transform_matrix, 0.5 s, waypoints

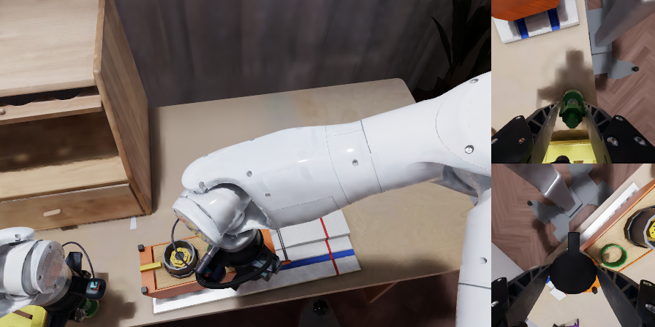R 302 -52 161, -6 -19 -98, 68 71 -18, 69. L 297 291 45, 1 0 -100, -99 15 -1, 36. Camera 88 -12 817, 54 -8 -84, -14 -99 0
right matrix: -0.730 0.682 -0.057 0.302 0.678 0.710 -0.188 -0.052 -0.088 -0.176 -0.981 0.161; gripper: 0.069
left matrix: -0.152 -0.988 0.008 0.297 -0.988 0.152 0.001 0.291 -0.003 -0.007 -1.000 0.045; gripper: 0.036

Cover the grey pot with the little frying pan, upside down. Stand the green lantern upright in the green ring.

right matrix: -0.664 0.747 -0.022 0.328 0.747 0.662 -0.058 0.042 -0.029 -0.055 -0.998 0.171; gripper: 0.029
left gripper: 0.000
